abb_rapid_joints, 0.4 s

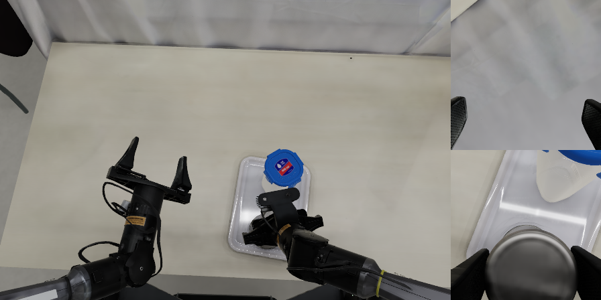R joints 66 77 -42 -26 48 68, 168 -89 144, 38 11 -92, 24 -97 -2, 65. L joints -64 69 -21 -72 -63 -104, 273 156 267, 99 -11 -13, 16 82 55, 98. Camera 52 18 912, 34 1 -94, 3 -100 0
T_ROB_R: MoveAbsJ [65.9,76.6,-42.1,-26.4,48.2,68.1], vmax, fine, tool0;
T_ROB_R: g_MoveTo 65.0;
T_ROB_L: MoveAbsJ [-64.3,68.6,-20.6,-72.3,-63.5,-103.7], vmax, fine, tool0;
T_ROB_L: g_MoveTo 98.2;

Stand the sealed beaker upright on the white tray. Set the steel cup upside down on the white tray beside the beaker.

T_ROB_R: MoveAbsJ [66.0,77.5,-41.3,-27.3,48.0,68.2], vmax, fine, tool0;
T_ROB_R: g_MoveTo 39.6;
T_ROB_L: MoveAbsJ [-64.3,68.8,-20.5,-72.3,-63.5,-103.8], vmax, fine, tool0;
T_ROB_L: g_MoveTo 99.4;
